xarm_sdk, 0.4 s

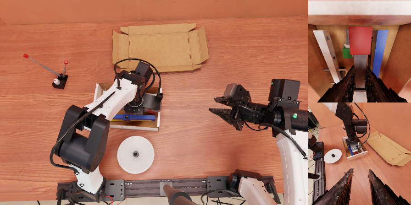R 241 -160 246, 40 76 -51, 88 -47 -1, 32. L 308 99 44, -1 0 -100, -99 11 1, 20. Camera 38 30 885, 33 0 -95, -3 -100 -1
right.set_servo_cartesian([241.5, -159.9, 245.7, -178.4, -59.6, 60.5])
right.set_gripper_position(299)
left.set_servo_cartesian([307.6, 98.6, 44.4, 179.7, -0.2, -96.3])
left.set_gripper_position(186)

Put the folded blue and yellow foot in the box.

right.set_servo_cartesian([241.5, -159.7, 245.8, -178.4, -59.6, 60.5])
right.set_gripper_position(298)
left.set_servo_cartesian([306.8, 102.1, 31.9, 179.4, -0.1, -96.6])
left.set_gripper_position(67)
